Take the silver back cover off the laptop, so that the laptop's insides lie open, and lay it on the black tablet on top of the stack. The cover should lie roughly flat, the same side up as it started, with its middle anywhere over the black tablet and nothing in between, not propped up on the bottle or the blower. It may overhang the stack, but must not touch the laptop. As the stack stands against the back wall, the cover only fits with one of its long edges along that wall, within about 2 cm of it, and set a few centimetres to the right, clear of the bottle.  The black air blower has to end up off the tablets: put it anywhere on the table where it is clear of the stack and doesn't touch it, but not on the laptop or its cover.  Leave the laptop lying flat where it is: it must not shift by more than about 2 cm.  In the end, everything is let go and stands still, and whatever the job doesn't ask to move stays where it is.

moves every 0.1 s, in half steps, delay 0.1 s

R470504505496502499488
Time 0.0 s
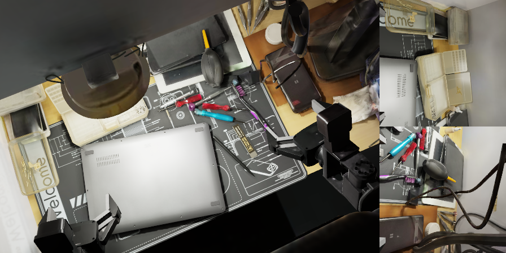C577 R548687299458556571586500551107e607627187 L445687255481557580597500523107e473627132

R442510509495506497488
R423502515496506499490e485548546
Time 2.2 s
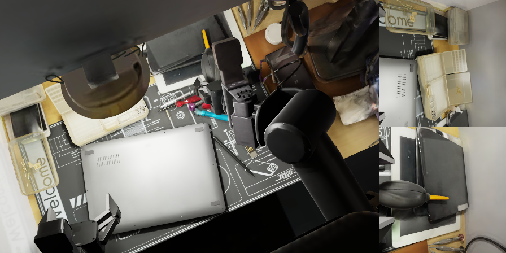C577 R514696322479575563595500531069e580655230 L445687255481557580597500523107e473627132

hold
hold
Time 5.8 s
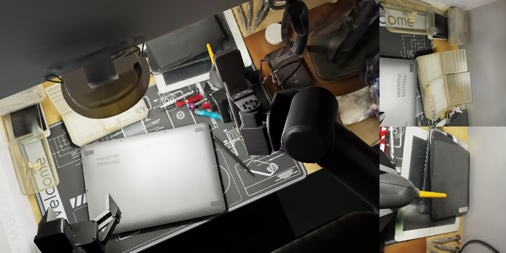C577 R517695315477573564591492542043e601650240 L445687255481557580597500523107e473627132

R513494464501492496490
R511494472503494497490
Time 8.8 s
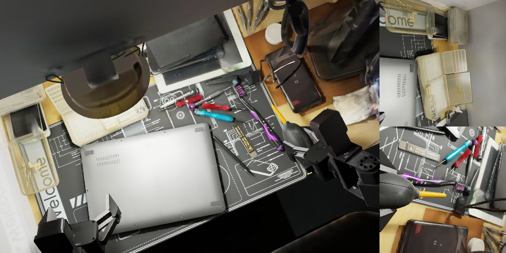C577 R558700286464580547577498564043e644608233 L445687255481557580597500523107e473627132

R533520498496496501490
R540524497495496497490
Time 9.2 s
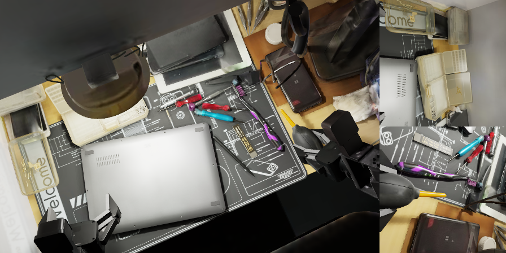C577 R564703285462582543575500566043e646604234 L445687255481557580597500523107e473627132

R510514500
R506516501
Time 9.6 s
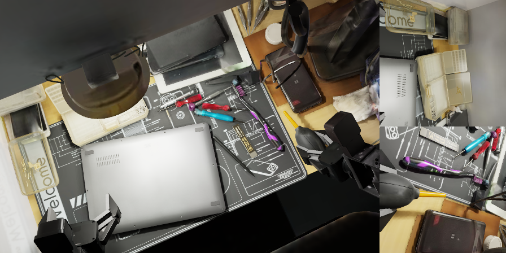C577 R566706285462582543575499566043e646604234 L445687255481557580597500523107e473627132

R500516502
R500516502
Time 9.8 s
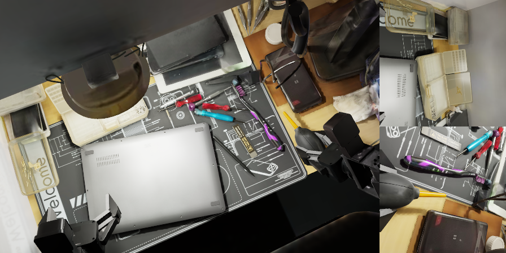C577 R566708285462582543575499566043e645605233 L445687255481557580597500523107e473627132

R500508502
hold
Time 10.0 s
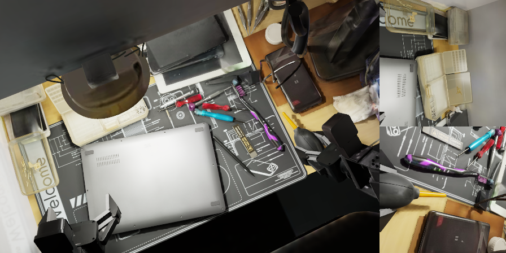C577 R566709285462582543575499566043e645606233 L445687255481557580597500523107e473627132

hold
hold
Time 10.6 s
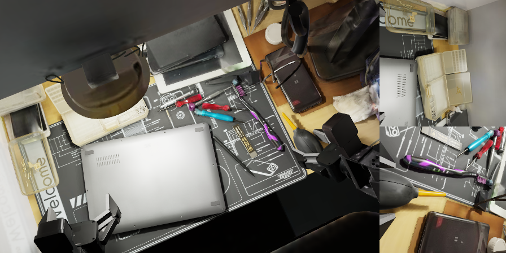C577 R566709285461582543575500566062e645606233 L445687255481557580597500523107e473627132

hold
hold
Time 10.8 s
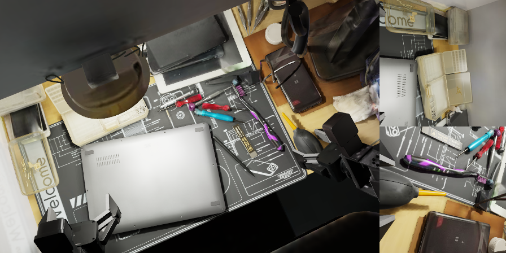C577 R566709285461582542575501566065e645606233 L445687255481557580597500523107e473627132

hold
R516468485
R530434468
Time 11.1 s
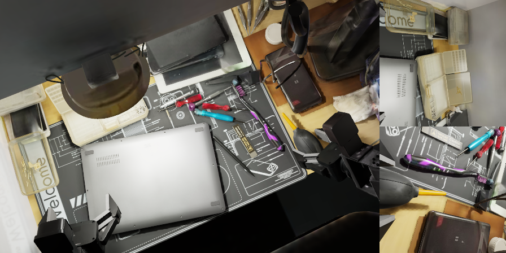C577 R567708285462582543575501566065e645604233 L445687255481557580597500523107e473627132

R534416461
R537414464
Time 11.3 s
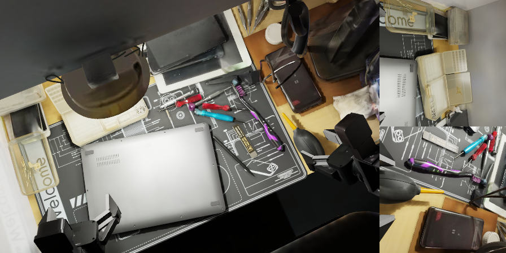C577 R570700283461582543575501566065e648596232 L445687255481557580597500523107e473627132

R523448479
R512484491
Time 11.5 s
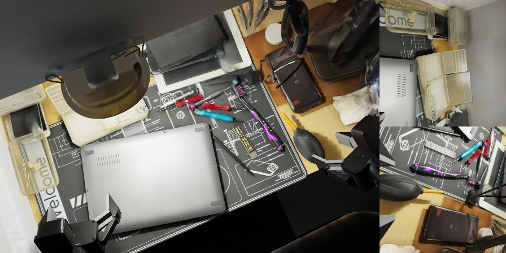C577 R572693280461582542575501566065e649588229 L445687255481557580597500523107e473627132

R503500497
hold
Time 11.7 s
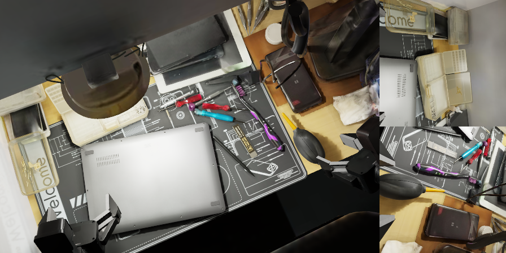C577 R573692279462582542575501566065e649586228 L445687255481557580597500523107e473627132

hold
L514504491502510511480
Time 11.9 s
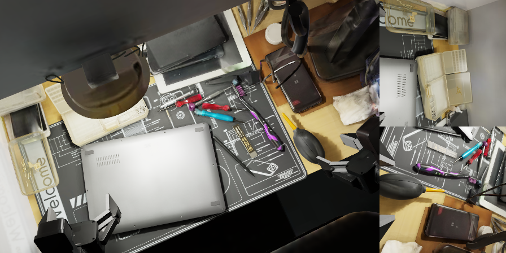C577 R573692279462582542575501566065e649586228 L445687255481557580597500523107e473626132

L528506484501522523480
L541516475498528524464e452466478
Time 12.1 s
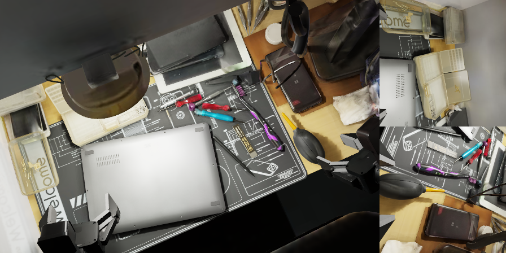C577 R573692279462582542575501566065e649585228 L447687254482554582598508517090e470624131

L541514475500528525476e451468482
L541516475500526527465
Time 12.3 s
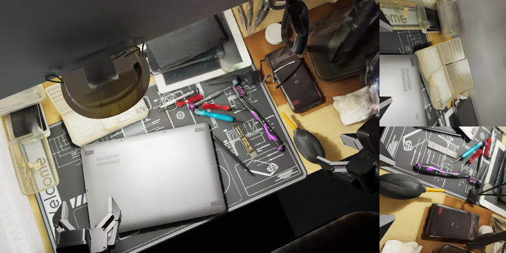C577 R573692279462582542575501566065e649585228 L449688252484553583598515509076e467622129

L541514475500526525477
L540512477500528525465
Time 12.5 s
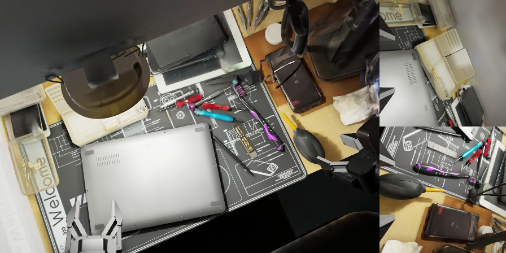C577 R573692279462582542575501566065e649585228 L453689250486551585597525501056e463619128

L537514474500528527476
L539514474500526525485
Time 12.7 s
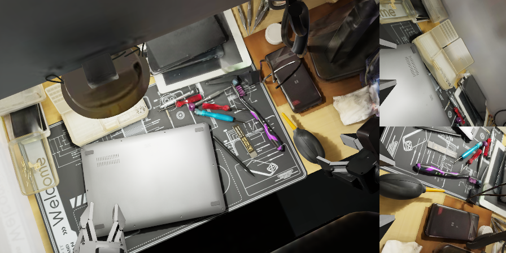C577 R573692279462582542575501566065e649585228 L457690248491549587592537489030e459617127

L539514474500526525500
L538512476500526525500
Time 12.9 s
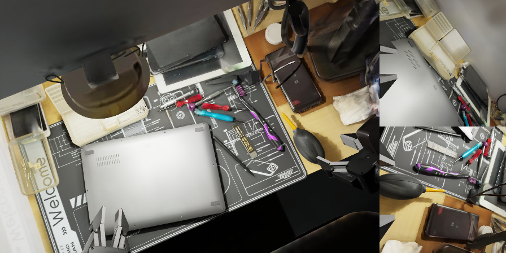C577 R573692279462582542575501566065e649585228 L460690246493548588588543483027e457616127

L538512476500526525500
L538512476500526525500
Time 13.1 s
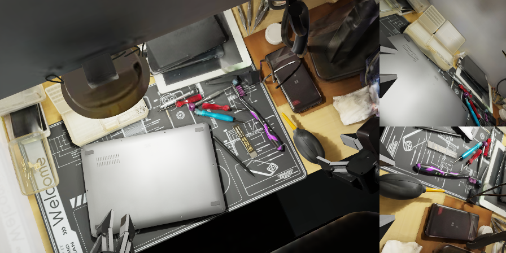C577 R573692279462582542575501566065e649585228 L464691244497547588582552475027e454615127

L538512476500526527500
L538510476502528527500
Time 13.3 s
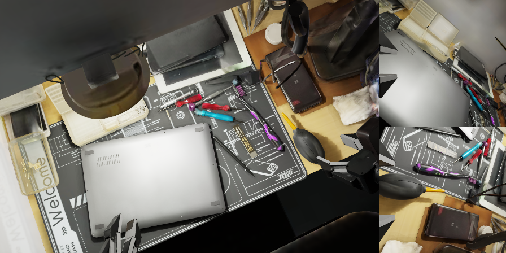C577 R573692279462582542575501566065e649585228 L467692242501546589574560468027e452614127

L538510476502526525500
L537512476500526525500
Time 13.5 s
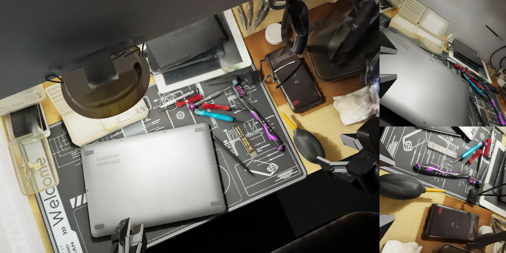C577 R573692279462582542575501566065e649585228 L471693240505545589564567462027e450613127

L537512476500526525500
L534514477500526525500
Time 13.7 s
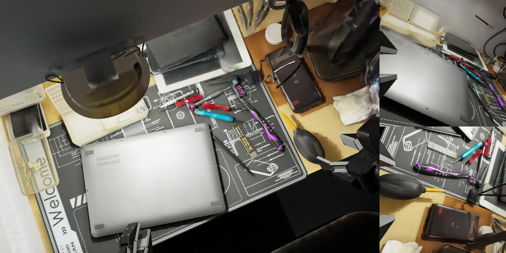C577 R573692279462582542575501566065e649585228 L475694237509546589553573457027e448612128

L534516479500526525500
L524522485500526525500
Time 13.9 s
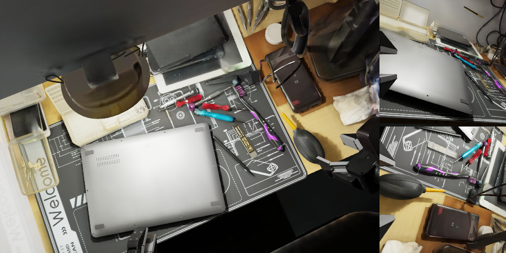C577 R573692279462582542575501566065e649585228 L479696235514546587539579452027e446612128

L514526491501522523500
L507522496500516516500
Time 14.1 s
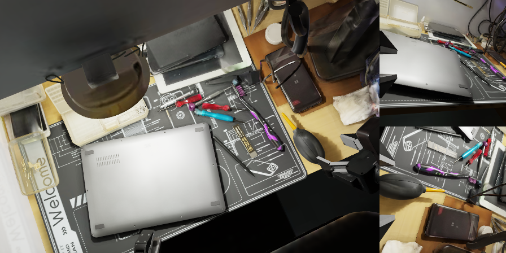C577 R573692279462582542575501566065e649585228 L480698234517547586528582450027e445613129

L505518497501512513500
L500516498502510511500
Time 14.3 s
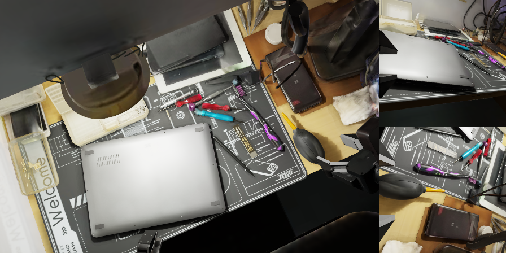C577 R573692279462582542575501566065e649585228 L481700233519548586522583449027e444614130

L500516498500508508500
L500516500500508508500
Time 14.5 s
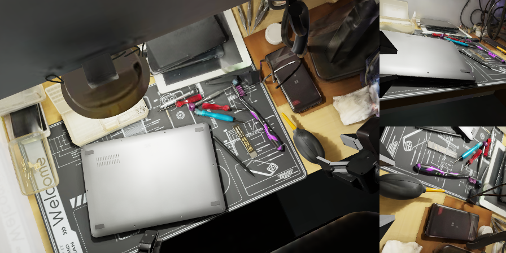C577 R573692279462582542575501566065e649585228 L481701233519548585518584449027e444615130

L500516500500508508500
L500514500500508508500
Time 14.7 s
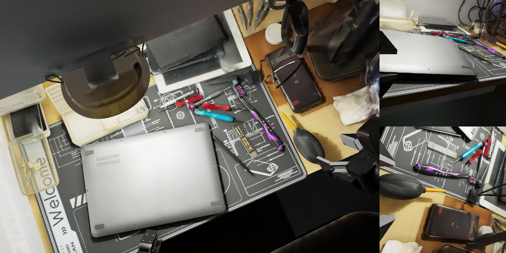C577 R573692279462582542575501566065e649585228 L481702233520549585515584448027e444615131

L502510499501506506500
L502506499
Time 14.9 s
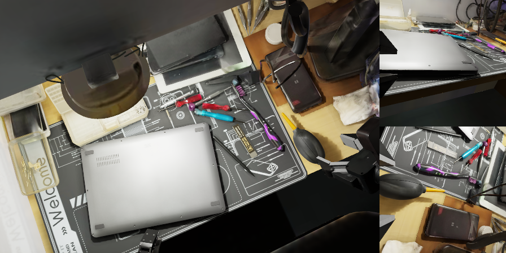C577 R573692279462582542575501566065e649585228 L481703233521549585511585448027e443616131

hold
hold
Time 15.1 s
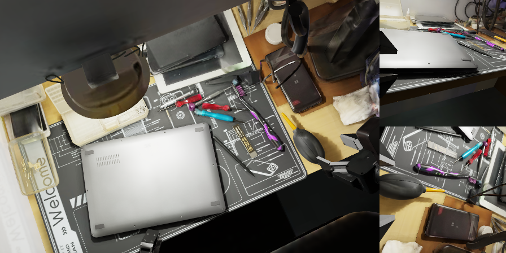C577 R573692279462582542575501566065e649585228 L481704233521549585510585448027e443616132

hold
L499506514
L498512526
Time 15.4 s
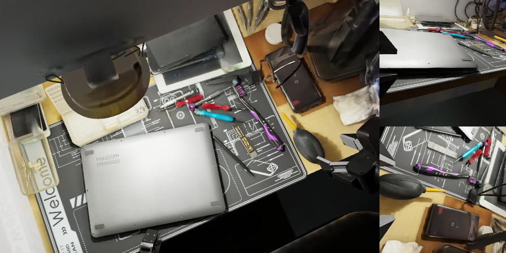C577 R573692279462582542575501566065e649585228 L481704234521549584510585448027e443617132

L497510530
L499506520
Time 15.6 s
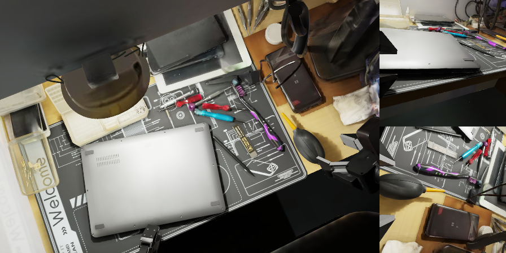C577 R573692279462582542575501566065e649585228 L480705236521549585510585448027e444619133

L499502514
L500500510
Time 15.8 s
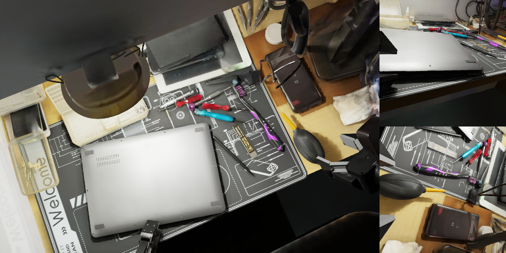C577 R573692279462582542575501566065e649585228 L480706238521549585510585448027e444620134

L498498508
L498494508
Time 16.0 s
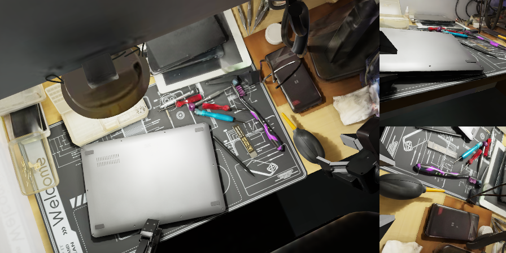C577 R573692279462582542575501566065e649585228 L480706239521549584510585448027e444621134

L498492510
L498490510
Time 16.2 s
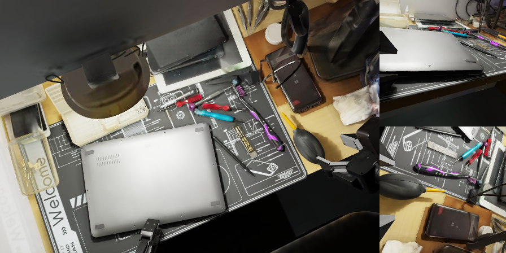C577 R573692279462582542575501566065e649585228 L480706239521550584510584447027e444621134

L498488510
L498486510
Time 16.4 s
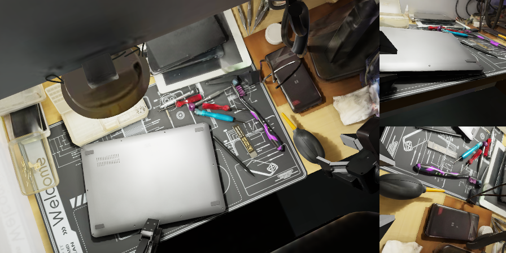C577 R573692279462582542575501566065e649585228 L481706239521550584510584447027e444621134

L497484512
L495484511
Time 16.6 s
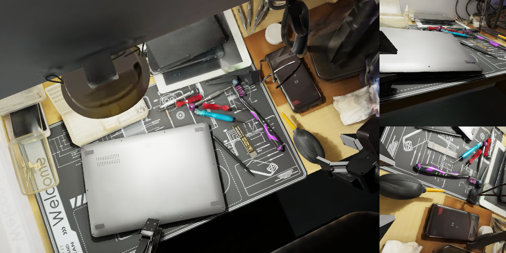C577 R573692279462582542575501566065e649585228 L481706239521550584510584447027e444620134

L495482513
L495484513
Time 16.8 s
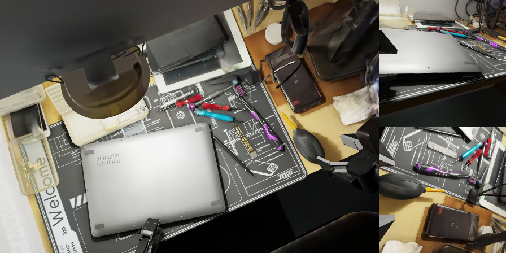C577 R573692279462582542575501566065e649585228 L481705239522550584510584447027e444620134

L494484515
L494486515
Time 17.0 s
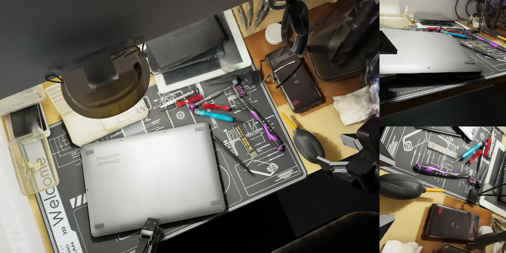C577 R573692279462582542575501566065e649585228 L481705239522551583510584446027e443620134

L494486515
L495488513
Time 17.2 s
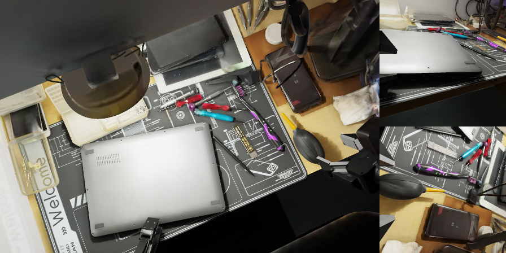C577 R573692279462582542575501566065e649585228 L481704240522550584510584447027e443620134

L494494507
L494494507
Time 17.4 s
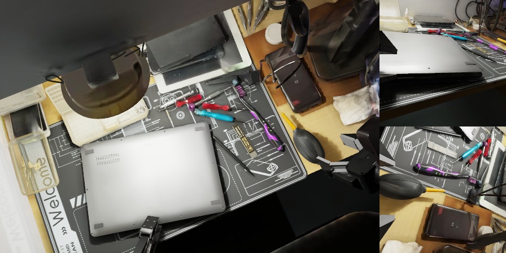C577 R573692279462582542575501566065e649585228 L481704240522550584510584447027e443620134

L494494507
L494494507
L494494507
L494494507
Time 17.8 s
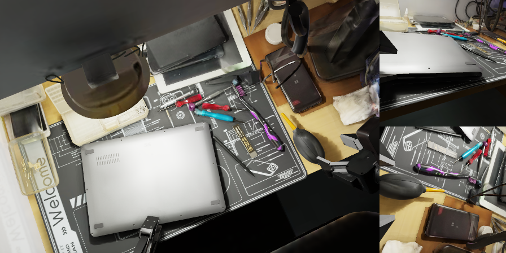C577 R573692279462582542575501566065e649585228 L480703240522550584510584447027e443620134

L497496503
hold
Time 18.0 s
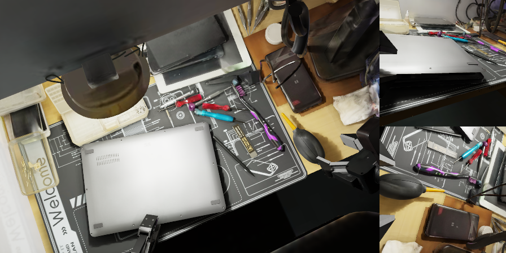C577 R573692279462582542575501566065e649585228 L480703241521549585510585448027e443620134

hold
L502502499
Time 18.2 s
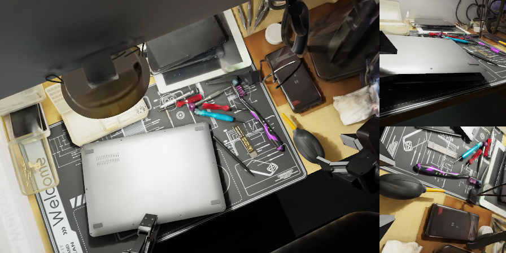C577 R573692279462582542575501566065e649585228 L480702242521549585510585448027e443620134

L502502499
L502502499
L503502497
L503502497
L502502499
L503502497
L502504500
L501504502
L501504504508502500500
L501502504518502502500
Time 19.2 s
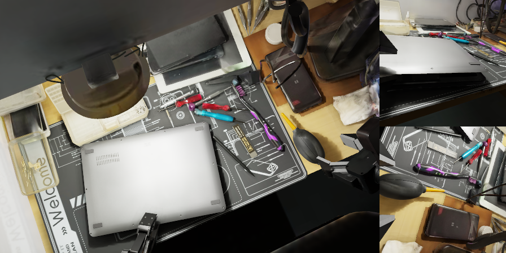C577 R573692279462582542575501566065e649585228 L479702243521546586510587451027e443621135

L502504499525500506493
L506502493532500505493
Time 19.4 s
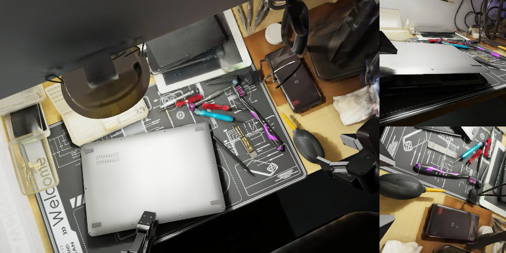C577 R573692279462582542575501566065e649585228 L479702243521540589508590458026e444622135

L507506489532500505488
L506508491531500507491
